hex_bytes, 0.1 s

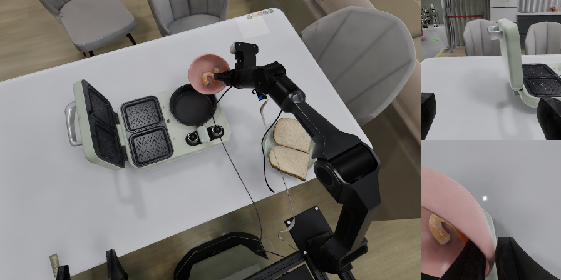R 68 624 457, -36 77 53, 93 32 16, 6. L -260 587 -64, -31 6 95, 95 5 30, 83. Camera 784, 2 93 37, 100 -2 0

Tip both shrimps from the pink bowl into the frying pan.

80775C82C81D8436E0FFF800800800800800800000
